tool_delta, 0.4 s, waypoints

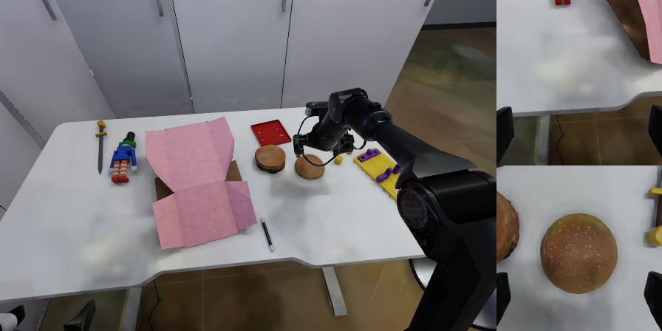R 188 510 492, -2 94 34, 100 1 5, 99. L -304 452 85, -8 61 79, 100 4 7, 100. Camera 607, 0 76 65, 100 0 0

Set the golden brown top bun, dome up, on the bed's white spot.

R460504564504500486501 L500500500
